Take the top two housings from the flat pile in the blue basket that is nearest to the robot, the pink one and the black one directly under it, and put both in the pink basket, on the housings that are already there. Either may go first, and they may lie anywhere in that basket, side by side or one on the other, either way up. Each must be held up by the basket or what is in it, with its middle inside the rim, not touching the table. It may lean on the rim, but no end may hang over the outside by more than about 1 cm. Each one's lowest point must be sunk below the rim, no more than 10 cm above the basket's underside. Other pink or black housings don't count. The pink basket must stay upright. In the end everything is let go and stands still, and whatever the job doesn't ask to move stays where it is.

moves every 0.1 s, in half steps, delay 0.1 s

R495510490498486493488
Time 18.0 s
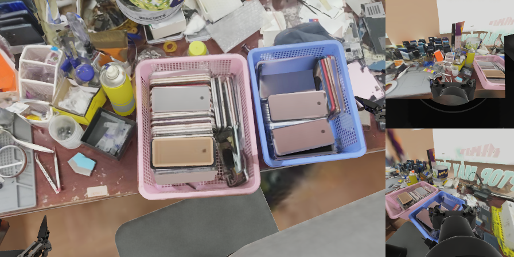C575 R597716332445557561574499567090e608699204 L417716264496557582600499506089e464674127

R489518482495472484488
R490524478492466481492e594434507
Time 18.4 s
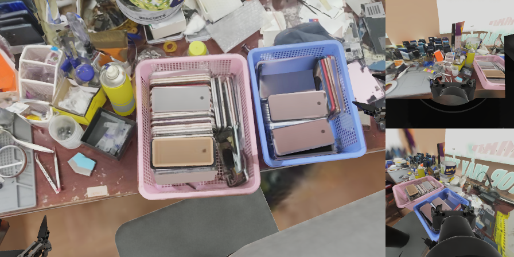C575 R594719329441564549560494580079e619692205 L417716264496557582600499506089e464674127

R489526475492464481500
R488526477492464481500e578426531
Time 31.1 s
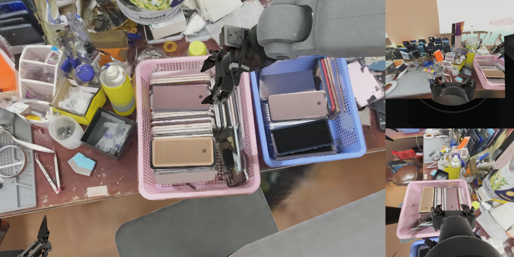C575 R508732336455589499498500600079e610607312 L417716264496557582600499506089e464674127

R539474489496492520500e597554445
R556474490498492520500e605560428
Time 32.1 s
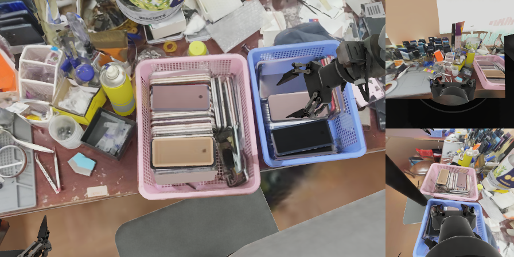C575 R560731324449586492479497598079e652635261 L417716264496557582600499506089e464674127

R631524458500506485500e517530388
R610520457499506485500e509522404
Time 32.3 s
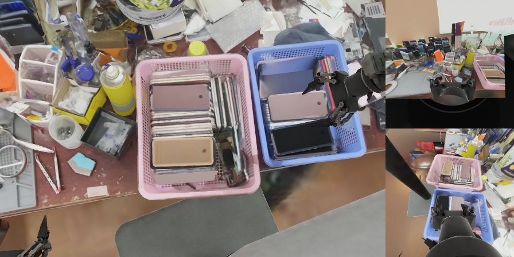C575 R571733321453588493479497598079e653638253 L417716264496557582600499506089e464674127

R586516462497506489500e504516428
R549508478500504494500e501508456
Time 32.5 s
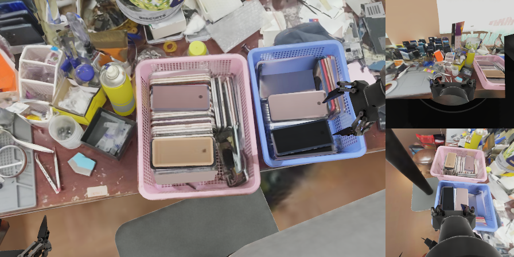C575 R581736316458591493481499598079e654640244 L417716264496557582600499506089e464674127

R520502490e500502481
R503498497
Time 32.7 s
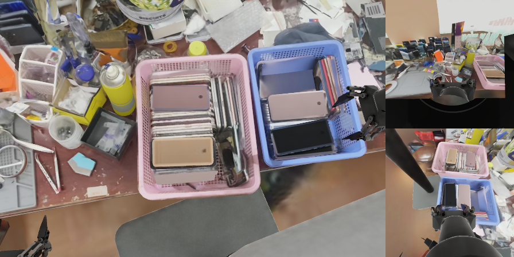C575 R586736314460591493482499598079e654640240 L417716264496557582600499506089e464674127

hold
hold
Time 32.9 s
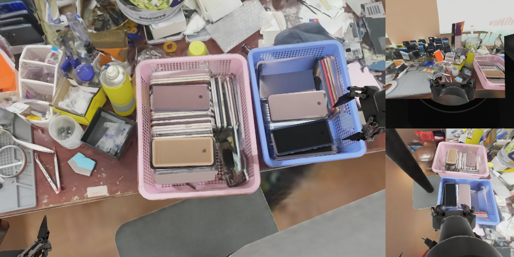C575 R586736314460591493482499598079e654640240 L417716264496557582600499506089e464674127

hold
R480506496
R459514491
R438520482
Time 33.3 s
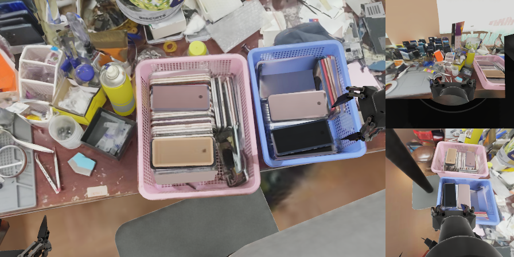C575 R582737314460592494483499599079e654640241 L417716264496557582600499506089e464674127

R430520482
R452512487
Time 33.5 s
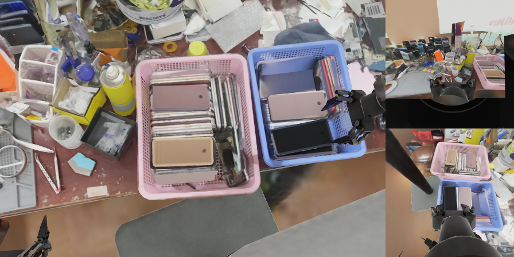C575 R578739313460592494484499599079e654639243 L417716264496557582600499506089e464674127

R461522490
R462534494
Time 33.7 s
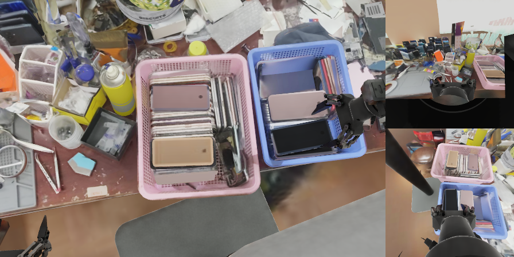C575 R573741312460591494483499599079e654638248 L417716264496557582600499506089e464674127

R466532489
R481530494
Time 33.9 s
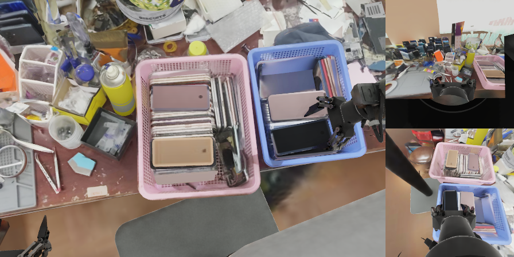C575 R570744311460591494483499599079e654638250 L417716264496557582600499506089e464674127

R492530498
R499528497
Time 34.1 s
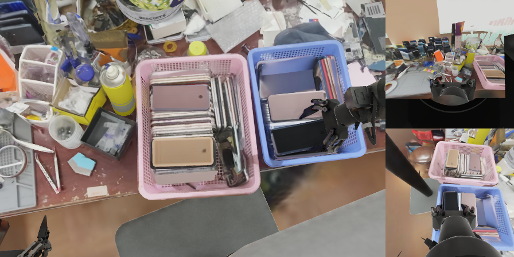C575 R568747311460591494482499598079e654637253 L417716264496557582600499506089e464674127

R501522498
R501518498
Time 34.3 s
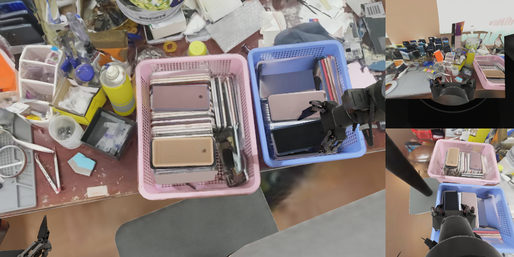C575 R568749311460591494482499598079e653636255 L417716264496557582600499506089e464674127

R501516498
R501514498
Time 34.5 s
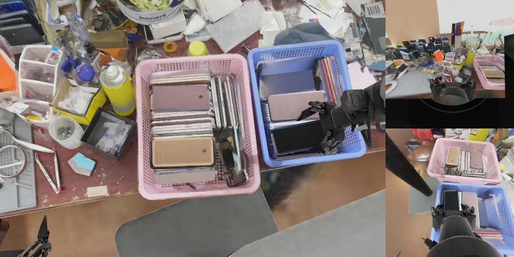C575 R568751311460591494482499598079e653636257 L417716264496557582600499506089e464674127

R501514498
R500512500
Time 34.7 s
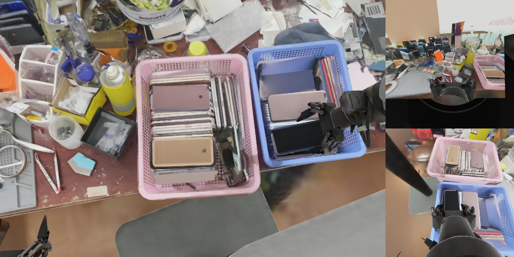C575 R568752311460591494482499598079e653636258 L417716264496557582600499506089e464674127

R501512498
R501512498
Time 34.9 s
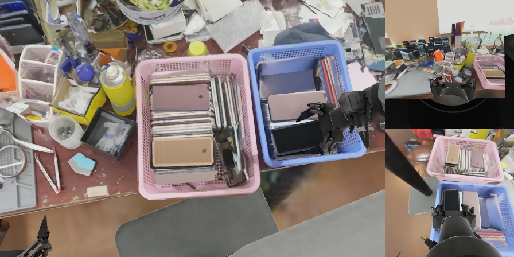C575 R568753311460591494482499598079e653635259 L417716264496557582600499506089e464674127

R501508498
R500504500
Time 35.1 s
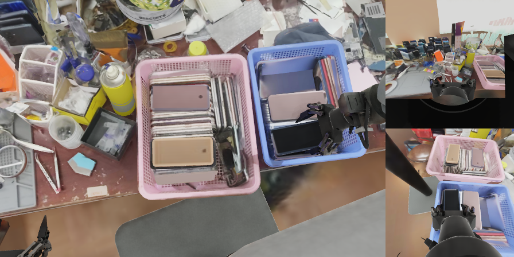C575 R568754311460591493482499598079e652635259 L417716264496557582600499506089e464674127

hold
hold
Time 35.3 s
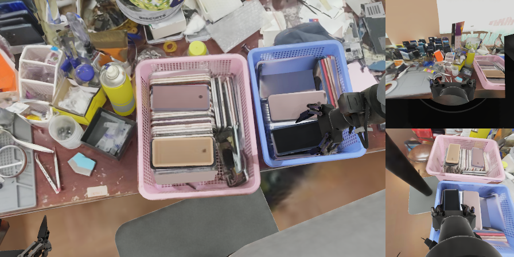C575 R568754311460591493482499598079e652635260 L417716264496557582600499506089e464674127

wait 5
R500502500
R500504500
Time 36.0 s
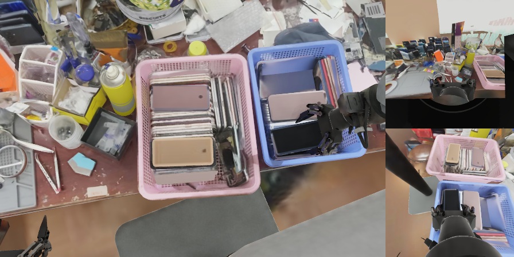C575 R568754311460591493482499598079e652635260 L417716264496557582600499506089e464674127

R501504498498502499476
R501502498498502499476
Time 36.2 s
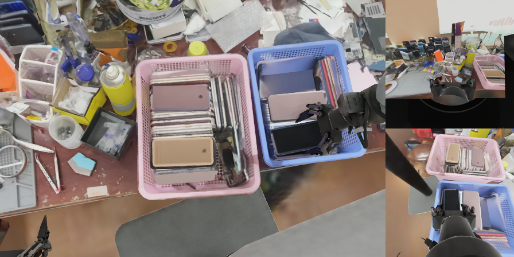C575 R568755311460591493482500598076e652635260 L417716264496557582600499506089e464674127

R504502501500500500483
R506502502501500498489
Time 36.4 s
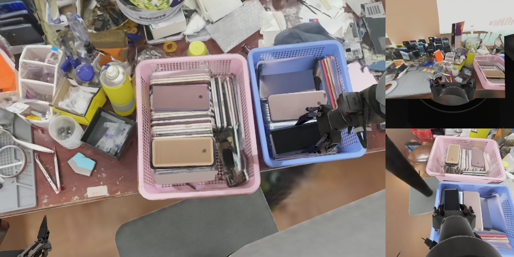C575 R567754310459591493483500598067e652635260 L417716264496557582600499506089e464674127

R506502502501500498489
R506502502501500498489
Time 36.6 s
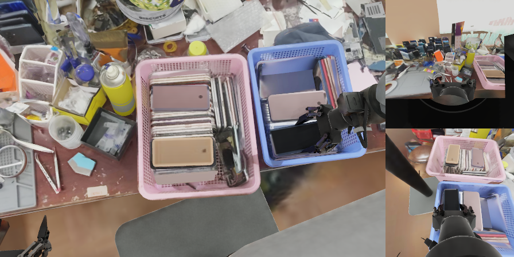C575 R567754310459591493483500598067e652635260 L417716264496557582600499506089e464674127

R506488502
R506474502
R499478504
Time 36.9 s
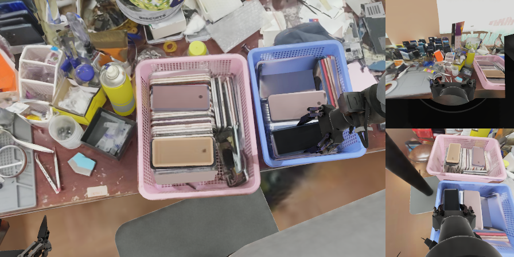C575 R568753310461592492482501598067e653635259 L417716264496557582600499506089e464674127

R496490507
R499496504
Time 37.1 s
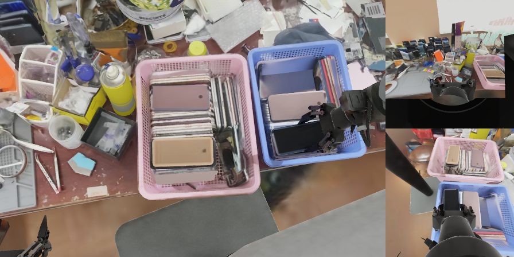C575 R568752310460591492483501598067e653636258 L417716264496557582600499506089e464674127

R499496504
R499496504
R499496502
R499496502
hold
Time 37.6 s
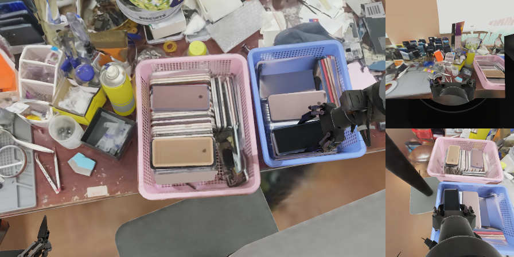C575 R568752310460591493483500598067e653636257 L417716264496557582600499506089e464674127

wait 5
R497462501
R496422501
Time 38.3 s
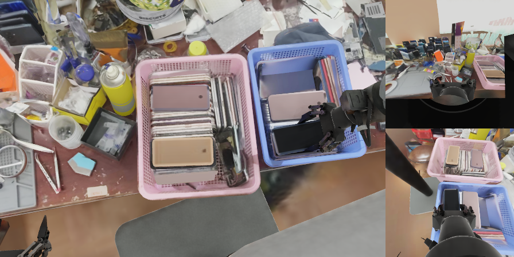C575 R569749309461592491482502598067e653637255 L417716264496557582600499506089e464674127

R467408519503504503490
R445416529503508503490
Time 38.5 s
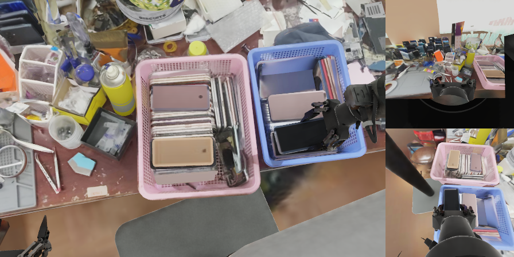C575 R567742310461592492483501599067e654638253 L417716264496557582600499506089e464674127

R430450528504506501490
R426480529504504501490
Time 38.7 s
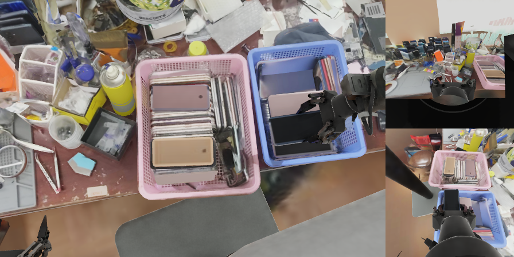C575 R560734314460591496488500599067e653637256 L417716264496557582600499506089e464674127

R428496521500502500490
R431500520498502499490
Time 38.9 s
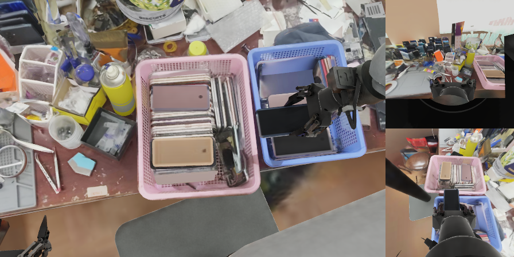C575 R552733317459591497491500600067e651635264 L417716264496557582600499506089e464674127

R430502522499502497490
R432504522
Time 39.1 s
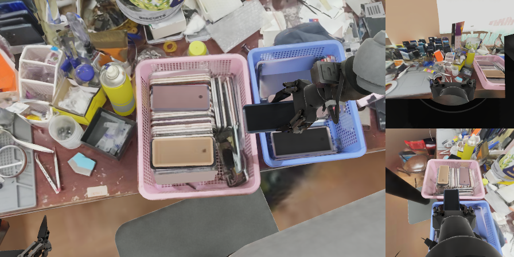C575 R545733319458591497493500600067e648631273 L417716264496557582600499506089e464674127

R461504511
R463508511501500498490
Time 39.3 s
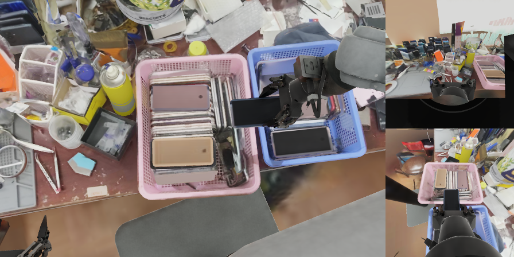C575 R540732321459591497492500600067e644628280 L417716264496557582600499506089e464674127

R445506520500506500490
R433504521501504498490
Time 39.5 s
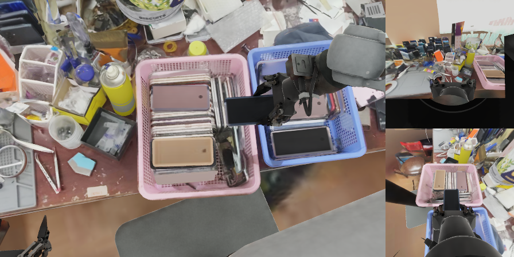C575 R534733323458591498495500600067e641626286 L417716264496557582600499506089e464674127

R458504512
R457506509499500497490
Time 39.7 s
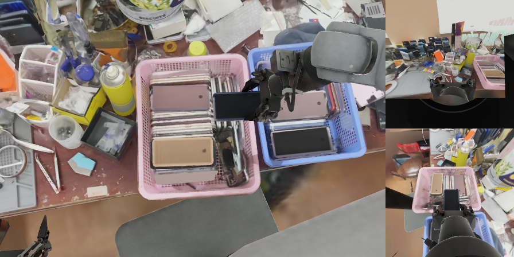C575 R530733325459591499496499600067e638625291 L417716264496557582600499506089e464674127

R443506520498504499490e440470565
R429504524500502500490e427464571
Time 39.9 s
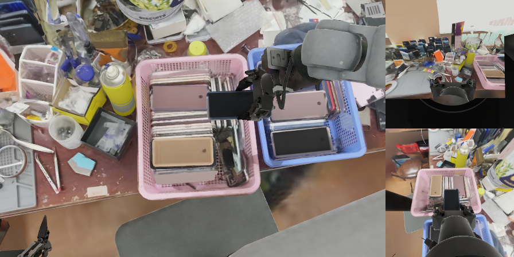C575 R523733326458591499499501600067e632622297 L417716264496557582600499506089e464674127

R462504515
R459504516501500498490
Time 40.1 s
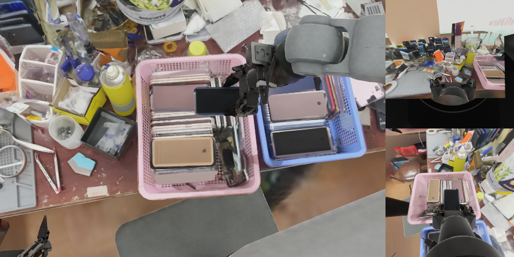C575 R519733328459591499499500600067e627620302 L417716264496557582600499506089e464674127

R445504522501504498490
R429502526503502499490e417468556
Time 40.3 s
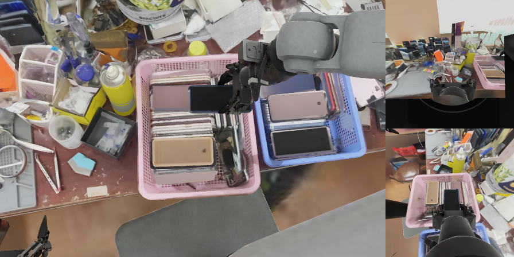C575 R514733331459591500501500600067e621618307 L417716264496557582600499506089e464674127

R455504511e435460538
R462510515
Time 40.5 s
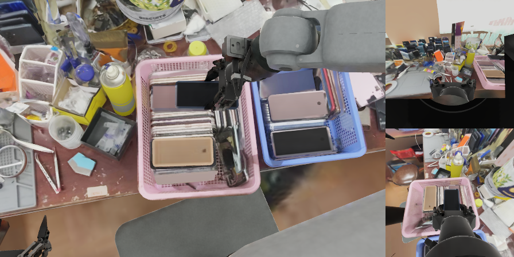C575 R508733332458591500501500600067e615616311 L417716264496557582600499506089e464674127

R448516523
R433516527
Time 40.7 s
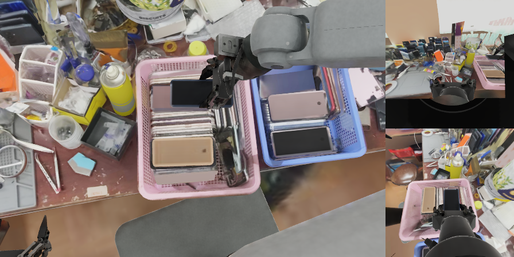C575 R505734334459591501501500600067e611615313 L417716264496557582600499506089e464674127

R446538517e417490537
R463552509e425492531
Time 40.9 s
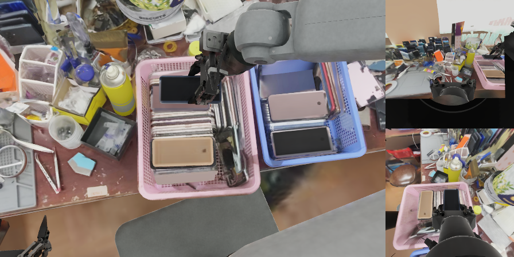C575 R498735336458591501501500600067e604615317 L417716264496557582600499506089e464674127

R488556505
R488544505
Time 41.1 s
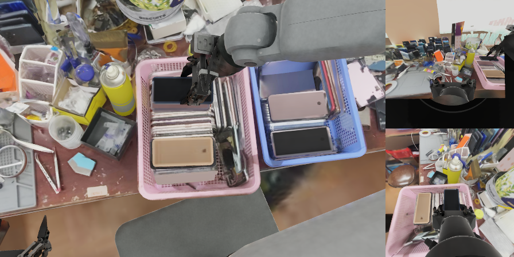C575 R495740337458591501501499600067e597614319 L417716264496557582600499506089e464674127

R491532501
R496526499e472498508
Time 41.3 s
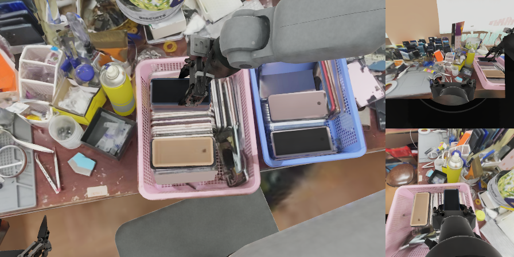C575 R494744338459591501501499600067e594615321 L417716264496557582600499506089e464674127

R498524499e472494508
R506526502
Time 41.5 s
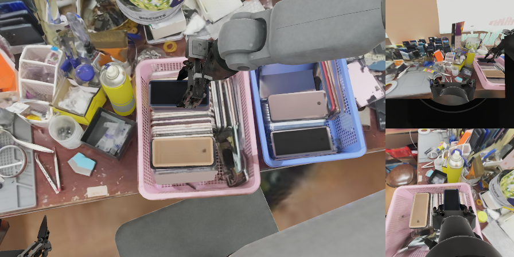C575 R493746337459591500501500600067e592616321 L417716264496557582600499506089e464674127

R503520503
R502518501
